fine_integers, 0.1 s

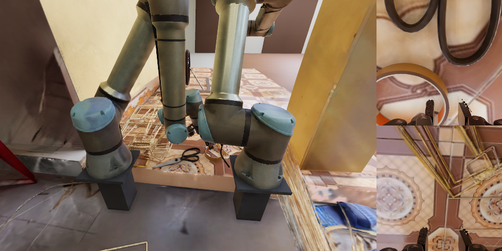R 759 -245 342, 33 0 -94, 1 100 0, 35. L 263 -116 30, 18 -31 -93, 87 50 0, 28. Camera -411 -57 531, 87 7 -50, 8 -100 0
75932,-24453,34178,142,28013,-2,3492,26346,-11579,3012,14095,24300,-2569,2818

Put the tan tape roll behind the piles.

75925,-24452,34184,141,28027,-4,3513,26341,-11542,2185,14145,24284,-2556,2512
